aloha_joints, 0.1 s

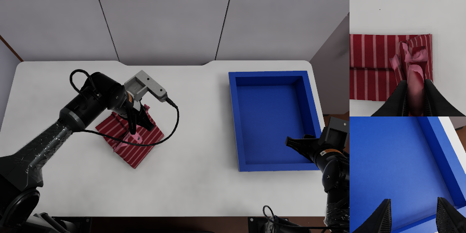R joints -21 49 -37 1 42 -5, 231 -386 241, 57 -19 -80, -31 -95 0, 34. L joints -34 95 -82 -2 66 11, 314 88 231, 18 -18 -97, -69 -73 1, 12. Camera 11 -16 951, 38 0 -93, 0 -100 0
[-0.585, 1.662, -1.432, -0.030, 1.144, 0.196, 0.12, -0.370, 0.862, -0.649, 0.023, 0.741, -0.084, 0.34]

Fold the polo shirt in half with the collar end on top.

[-0.471, 1.704, -1.436, -0.117, 1.154, 0.312, 0.00, -0.370, 0.862, -0.649, 0.023, 0.741, -0.084, 0.35]
